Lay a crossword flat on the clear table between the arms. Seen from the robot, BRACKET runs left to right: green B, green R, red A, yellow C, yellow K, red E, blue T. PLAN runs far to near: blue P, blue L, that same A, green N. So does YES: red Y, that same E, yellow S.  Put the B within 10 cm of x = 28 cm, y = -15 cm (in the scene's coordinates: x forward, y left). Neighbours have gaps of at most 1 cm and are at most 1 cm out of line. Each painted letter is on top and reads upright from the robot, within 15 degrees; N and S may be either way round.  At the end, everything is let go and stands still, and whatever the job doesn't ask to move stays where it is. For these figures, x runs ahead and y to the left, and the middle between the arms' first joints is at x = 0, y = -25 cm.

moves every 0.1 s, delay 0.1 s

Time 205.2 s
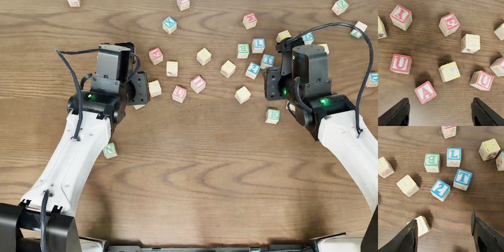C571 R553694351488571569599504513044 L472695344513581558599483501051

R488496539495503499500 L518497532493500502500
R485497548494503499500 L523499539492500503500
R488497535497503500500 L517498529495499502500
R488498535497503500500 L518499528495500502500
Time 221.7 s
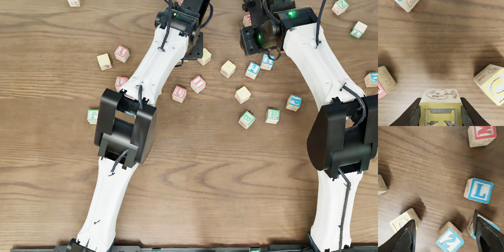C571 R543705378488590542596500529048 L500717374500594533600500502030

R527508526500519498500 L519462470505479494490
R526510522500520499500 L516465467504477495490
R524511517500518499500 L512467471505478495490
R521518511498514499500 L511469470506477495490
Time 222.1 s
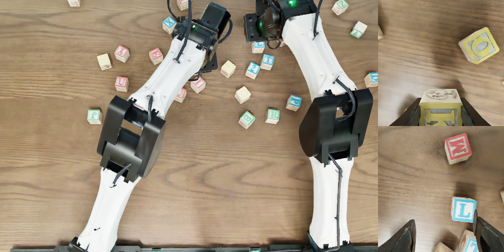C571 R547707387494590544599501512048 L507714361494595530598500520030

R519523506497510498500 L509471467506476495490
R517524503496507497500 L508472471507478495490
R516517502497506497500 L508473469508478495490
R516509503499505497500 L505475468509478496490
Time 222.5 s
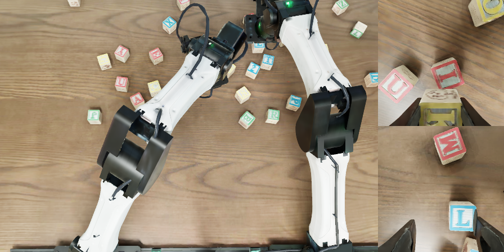C571 R548713387495591541600502508048 L509714350489595528594501535030

R515503503500505497500 L504476472509479496490
R515502503500504497500 L504479478510479494490
R515502503500504497500 L501483483510479494490
R515502503500504497500 L500485486510480494490
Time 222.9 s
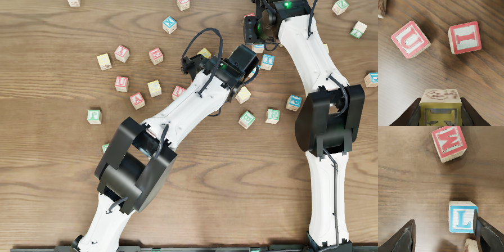C571 R548714387495591540600502507048 L511714339483594528586500551030

R513502503500504497500 L501483492509484494490
R509503501500503498500 L501484498508489495490
R503503500 L501484503506493496490
R501502499 L502486504505495497490
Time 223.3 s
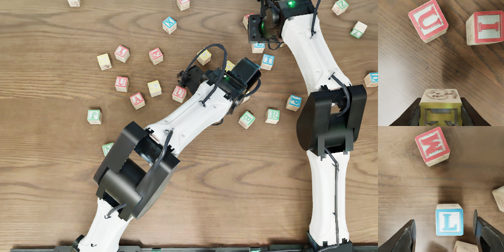C571 R552714388499591541600499504048 L510717335480594529579498561030

R500502499 L502488504504496497490
R499503499 L502491504504497498490
R499502499 L502494504503498499490
R499502499 L502496504503498499490
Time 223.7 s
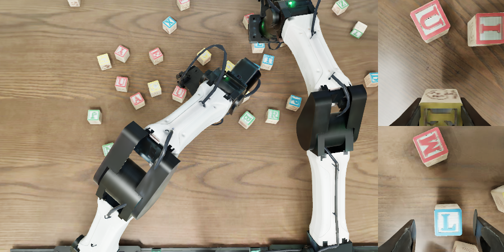C571 R552714388500591541600499503048 L510717335480594529578497562030

R499502498 L502495503503498499490
R499502498 L502496503502498499490
R499502498 L501496502502498499490
L501496502502498499490
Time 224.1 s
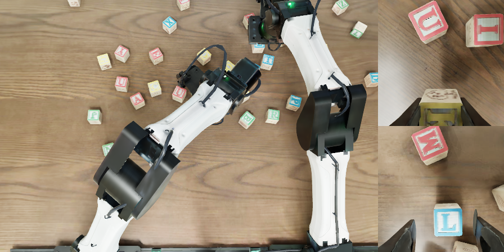C571 R552715388500591541600499503048 L510717335481594530578496562030

R499498500 L501496502502498499490
R499497500 L501496502502498499490
R499497500 L501496502
R499498500 L501496502
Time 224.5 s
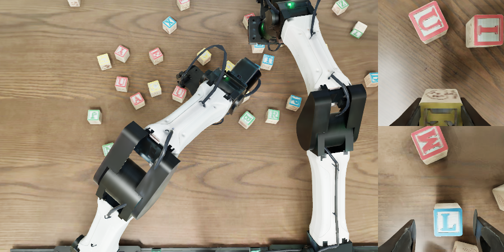C571 R552715388500591540600499503048 L510717335481593530578496563030

R499498500 L501496502
R499497500 L501496501
R499497500 L502496501
R499497501 L502497501
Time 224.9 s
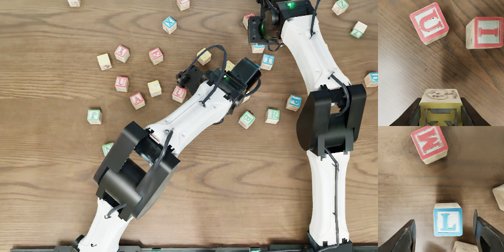C571 R552715388500591541600499503048 L510717336480593530577496564030

R499497501 L502497501
R499497501 L501497501
R500497501 L501497501
R500498501 L501497501
R499498501 L501497501
R500498501 L501497501
R500498501 L501497501
R499497501 L501497501
R500498501 L501497501
R500497501 L501497501
R499498501 L501497501
R499498501 L501497501
R499498501 L501497501
L501498501
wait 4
R502509499498500499500 L500507500499499501490
R503515499497500498500 L501512500
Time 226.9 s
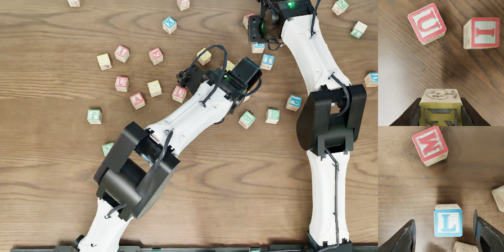C571 R552715388500591541600499503048 L511716336481593531577495564030

R504519499497500497500 L501516500
R503525499496500497500 L499521499497499502490
R504529498495500497500 L497524497496498504490
R504529498495500497500 L496527497495498504490
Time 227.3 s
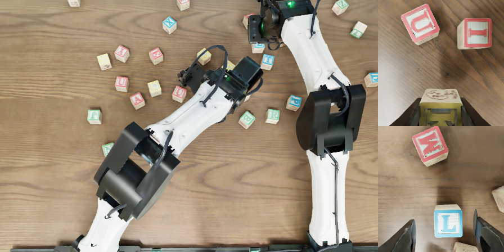C571 R552716388500592540600499503048 L512716337482593532577493563030

R504526498496500497500 L496529497495499504490
R503522499497500498500 L497526497495499504490
R503521500497500498500 L497525497496499504490
R503524500497500498500 L496526497495499504490
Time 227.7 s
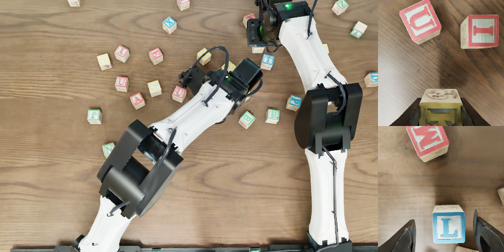C571 R552719388500592538600499503048 L512719337481593531577495564030

R503524500497500498500 L496525497496499504490
R503521499498500498500 L497523497496499503490
R503517500 L497521497496499503490
R503517498498500498500 L496520497496499503490
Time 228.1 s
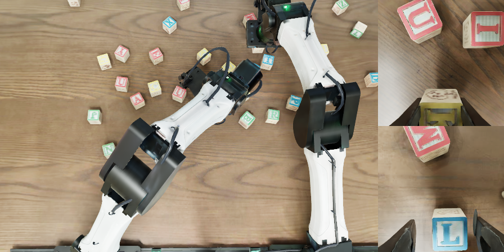C571 R552721389500592539600499503048 L512720337480593530577496564030

R504518496497500497500 L496520497496499503490
R504518496497500497500 L496520497496499503490
R504518495496500498500 L496520497496499503490
R503516495496500498500 L497516497497499503490
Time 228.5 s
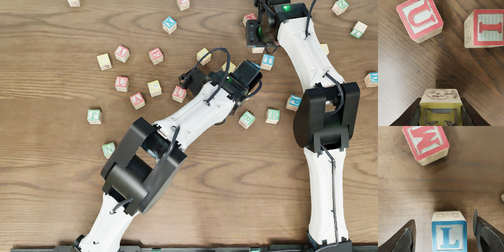C571 R552722389501592539600498503048 L511722336479593529577497564030

R502511497 L498509498
R501504498 L499503500
hold
R500497499
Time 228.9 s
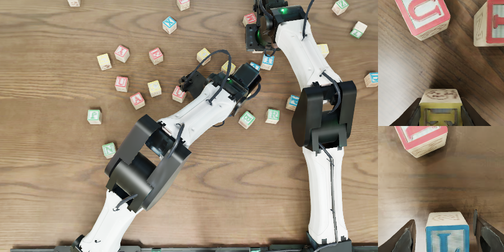C571 R553726388502593536600497503048 L511725336477594527577500564030

R500497500
R500497501
R500497501
R499497502
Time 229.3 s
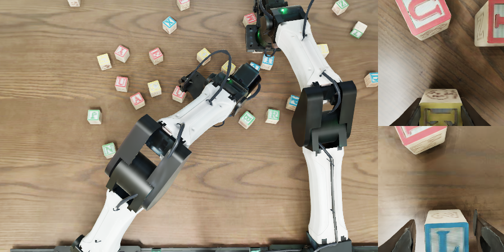C571 R553726388502594535600496503048 L511725336477594527576500564030

R499497502
R499497502
R499497502
R499497502
R500497502
R500497502
R499497502
R500498501
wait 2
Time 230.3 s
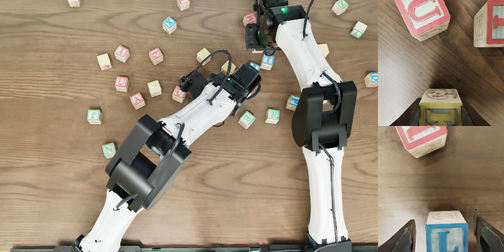C571 R553725388502593536600496503048 L511725336477594527576500564030

R500501499500500500465 L500500500500500500517
R500501499500500500465 L500500500500500500517
R500501499500500500484 L500500500500500500512
R500501499500500500485
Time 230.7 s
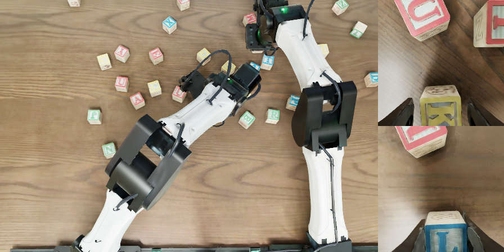C571 R553725388502593536600496503030 L511725336477593527576500564045

R500501499500500500485
hold
R500501498
R500501498
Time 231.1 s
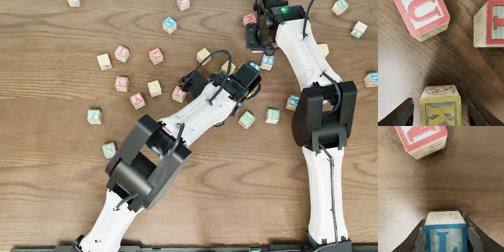C571 R553725388502593537600496503030 L511725336477593527576500564045

R500501498 L500489499501500498500
L500478500503500497500
L501465500505500495500
L501452501507500493500
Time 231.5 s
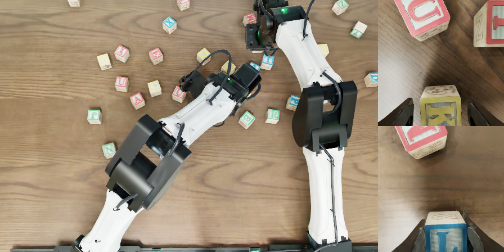C571 R553725388502593537600497503030 L511724336477594527576500565045

L497449510508497493500
L492455518507495494500
L485467529506494496500
L476475536504492498500
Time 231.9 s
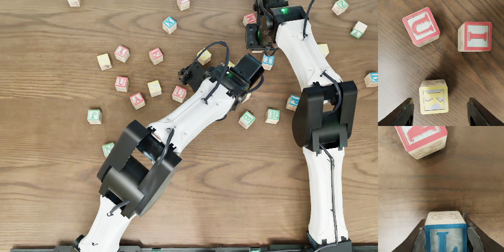C571 R553725388502593537600497503030 L511714339481593531575494565045

L474482535503493499500
R501490499501500500490 L473492533502495501500
R501480499502500500490 L471498530500496503500
R500474500503500501490 L472498528499496503500
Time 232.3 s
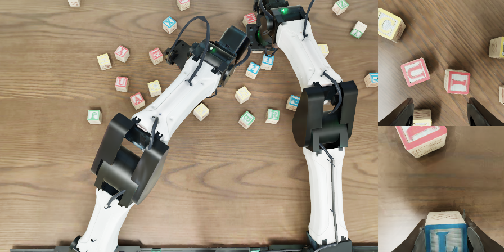C571 R553725388502593536600496503030 L504708350480592534568489572045

R499462503506500501490 L469496530500496503500
R499450506509500502490 L467496530501496502500
R498442508511500502490 L467496528501497502500
R490446505510500502490 L464498526500497503500
